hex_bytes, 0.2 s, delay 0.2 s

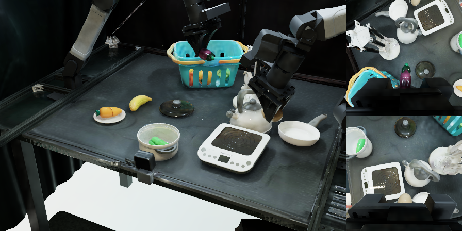R 265 556 976, -30 92 26, 64 -1 77, 36. L 83 482 1266, 31 93 -22, -78 11 -62, 21. Camera 656, 0 49 87, 100 1 0

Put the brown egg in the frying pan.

78C8A87FB7D97FD82CFFF8618CF88E8047F57D2FFF
